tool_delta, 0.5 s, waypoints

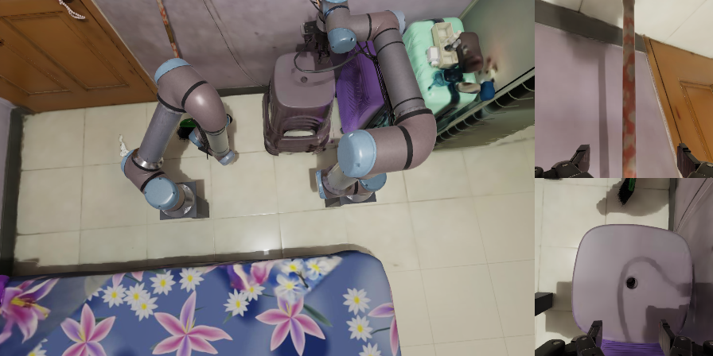R 201 1036 702, 0 100 1, -13 -1 99, 60. L -375 1355 717, -57 43 70, -81 -16 -56, 88. Camera 1824, 0 98 20, 100 0 0

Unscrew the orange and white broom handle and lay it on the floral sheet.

R506504504501501505499 L513498506498498498500
